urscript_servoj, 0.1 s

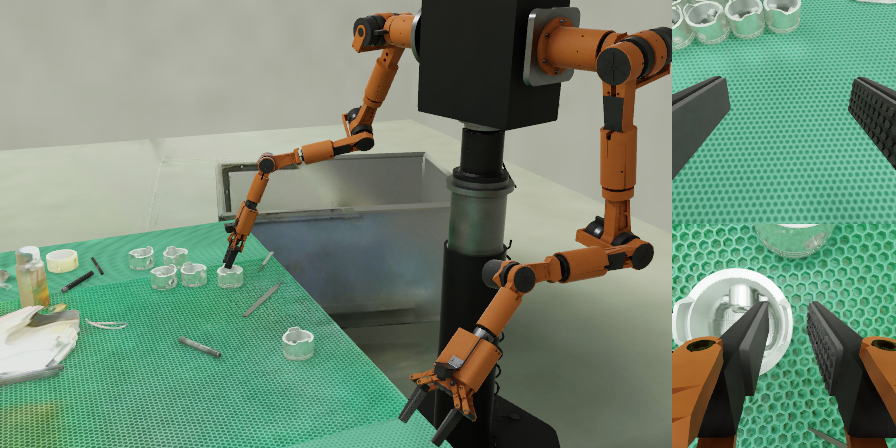R joints 87 -59 -67 -66 36 55 -14, 329 -692 58, 38 -14 -91, -34 -94 0, 26. L joints -80 -88 105 -100 17 44 -21, 559 392 174, 75 0 -67, -1 -100 -1, 72. Torso joints 139. Base. Camera 1274 1104 913, -57 -75 -34, -80 60 0
servoj([1.5241, -1.0249, -1.1694, -1.1511, 0.6277, 0.9599, -0.2457]) # right
rq_move(164) # right
servoj([-1.4030, -1.5396, 1.8250, -1.7523, 0.2888, 0.7762, -0.3603]) # left
rq_move(2) # left
set_torso([0.139])
set_base([0.000, 0.000, 0.0000])

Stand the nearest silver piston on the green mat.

servoj([1.5330, -1.0309, -1.1748, -1.1155, 0.6276, 0.9323, -0.2632]) # right
rq_move(157) # right
set_base([0.000, 0.000, -0.0004])
